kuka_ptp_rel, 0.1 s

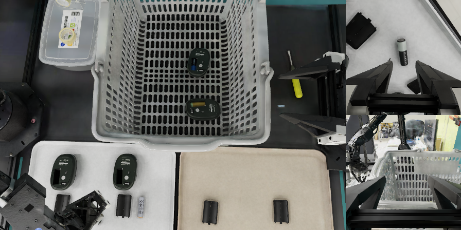R joints -1 -57 70 -1 -19 -1, 2 -185 311, 0 99 11, 100 0 3, 61. L joints -43 10 26 0 52 0, -242 204 55, -2 -1 -100, -74 68 0, 32. Camera -163 -14 797, 24 4 -97, 5 -100 -3

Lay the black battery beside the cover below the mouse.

L: PTP_REL {A1 0.02, A2 0.79, A3 0.28, A4 -0.08, A5 -1.16, A6 -0.41}
L: GRIP(31.8)
